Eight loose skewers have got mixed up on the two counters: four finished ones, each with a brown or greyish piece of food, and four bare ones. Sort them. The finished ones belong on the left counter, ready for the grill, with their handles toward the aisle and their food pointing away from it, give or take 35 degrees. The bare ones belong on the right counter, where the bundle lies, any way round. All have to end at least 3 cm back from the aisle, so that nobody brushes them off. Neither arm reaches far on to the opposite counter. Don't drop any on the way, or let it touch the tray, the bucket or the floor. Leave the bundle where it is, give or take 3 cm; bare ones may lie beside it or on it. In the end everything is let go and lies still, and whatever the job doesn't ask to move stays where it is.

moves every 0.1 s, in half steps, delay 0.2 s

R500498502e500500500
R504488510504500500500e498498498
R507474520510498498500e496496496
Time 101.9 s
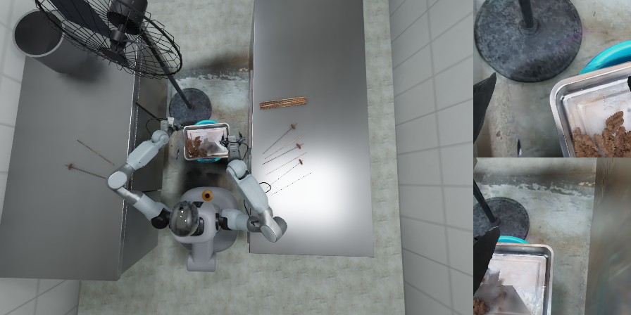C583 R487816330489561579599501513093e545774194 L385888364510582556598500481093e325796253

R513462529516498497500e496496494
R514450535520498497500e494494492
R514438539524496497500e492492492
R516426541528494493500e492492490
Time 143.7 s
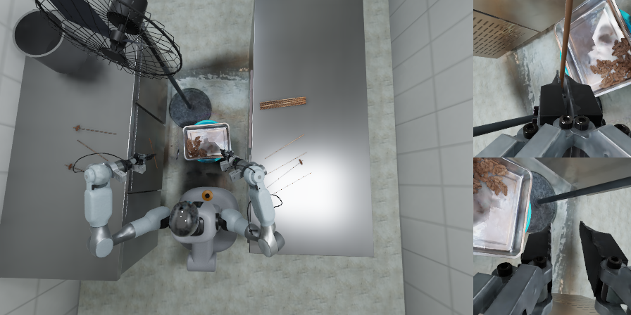C583 R475800296445568549481433572020e541772175 L380796289557571542475563426002e327769174

R559504479501504482500 L445510485499488522500
R559506477501504482500 L445512485497488522500
R565508475501506480500e482498465 L437516485495488524500
R557506477501504482500e476494465 L443512485497488522500
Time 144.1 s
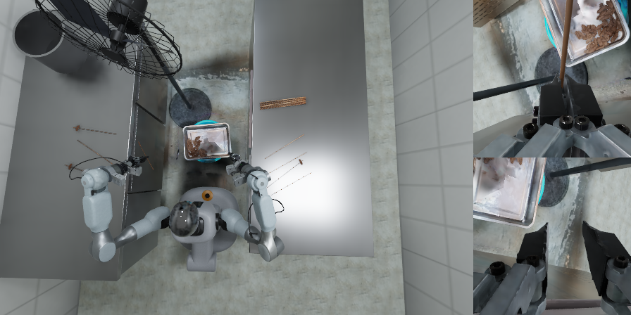C583 R487802292456574551475436572025e540773170 L369799287542579544472558423002e331768170

R559510477499506482500 L441510483497486522500e547480476
R565512475499506480500 L437514479495486524500e555478474
R559510475499504482500 L437516479495488522500
R555510474499504482506e471494467 L437516479495488520500
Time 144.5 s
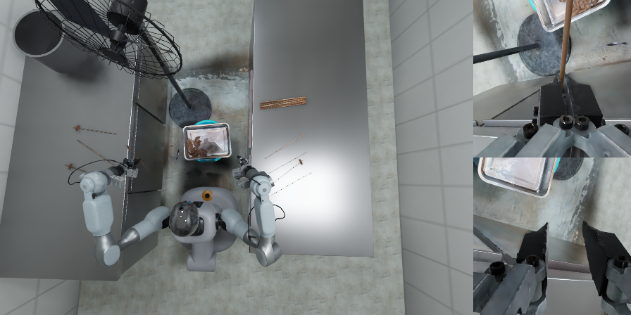C583 R500803287469579552469440574025e537773164 L357801283525586545470551419002e337765166

R559510475499504482506e462488464 L435514475493486522500e551482486
R563510475501506480500 L435514473493486522500e561478489
R561512475499506482500 L433514473491486520500
R555510472499504482500 L433516473491486518500
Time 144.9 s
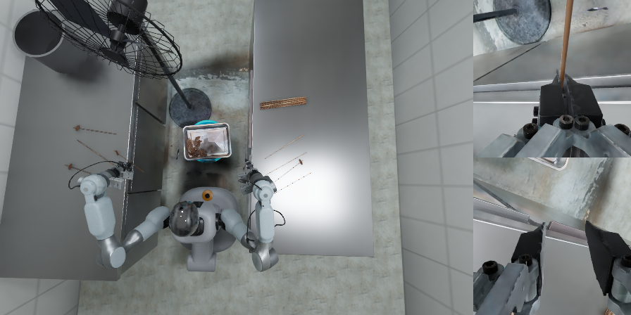C583 R514806282483583553463445575030e532773157 L342805278505591542471542414002e346762162

R557510475499504482500e459490468 L433514473491486520500
R535506484501504488500e453484474 L459508482493492514500e534488500
R539508482501506488500 L461506480493492512500e534488502
R553512476499504484500 L443508473491488514500
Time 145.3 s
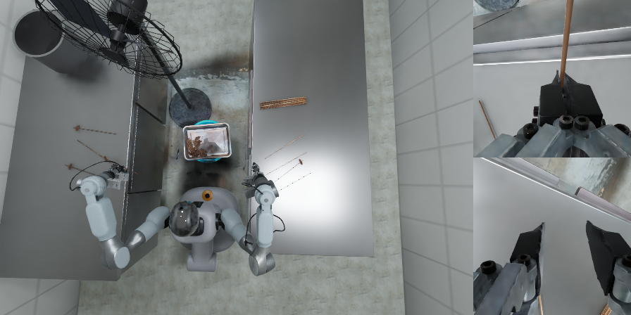C583 R523807278494585553459450576030e528773152 L330808274492593537473534410002e351761162

R557512475499504482500 L433512469489488516500
R535506484499502488500e475496485 L459506480493492512500
R533506483498502490505e473494485 L461506478491492512500
R551510478499506484505 L443508471489490514500
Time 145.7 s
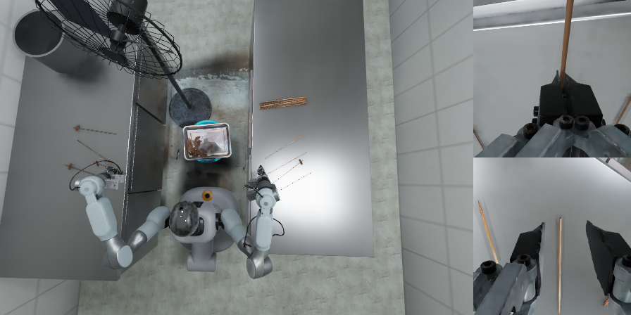C583 R533809274505585553456455577030e525774148 L320810269482593531477527406002e355759162

R559512475499506482500 L435512469487488513500
R533508483500502490500 L459506480492492510500e520490511
R533508483500502490500 L459504480492494510500e519490513
R549510478499502486500 L443504473489492514500
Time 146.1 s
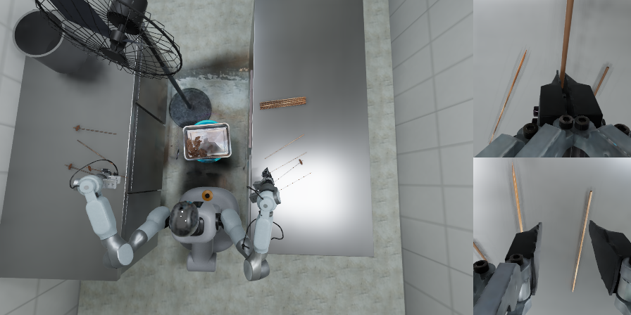C583 R544811269516584552453460579035e522774145 L308813263472593522481517403002e356758164

R555512474499504484500 L433508469487490515500
R535508484500502490500e493508486 L459502482492492510500
R531508485500500494500 L461504482494494506500
R547508478498502492500 L443504473492494510500
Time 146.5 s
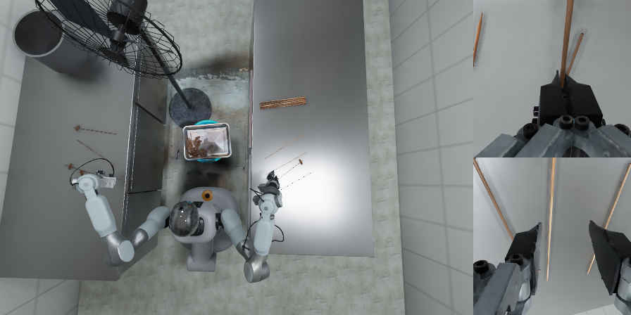C583 R553812266525582551451465580035e523777141 L298815258463592513485508401002e357757167

R551510476500502492500 L435510469492494510500
R533508485 L461508484496496504500e505494512
R527508487500500500505 L461514484498498502500e502498506
R533508485498500500505 L451514478498498504500
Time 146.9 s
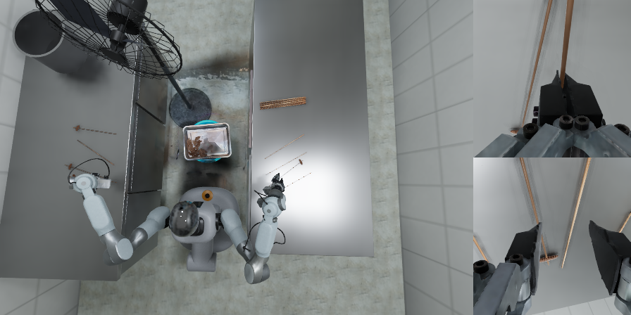C583 R562813262530581551450468581035e523780139 L288816254458591507488502401002e356756168

R535504486 L453516476498498502500
R522502491 L471512487
R510500494 L480514491
R504500498 L482516493
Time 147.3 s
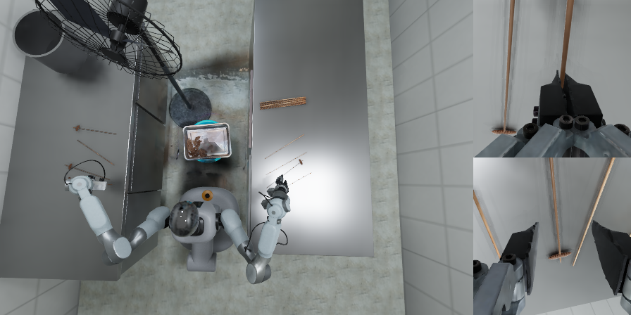C583 R568815260530581550450468581039e525782138 L279820249457590504489500401002e354757168

R504498498 L484520493e500500502
L488516495e502498502
L492510494
L496510498
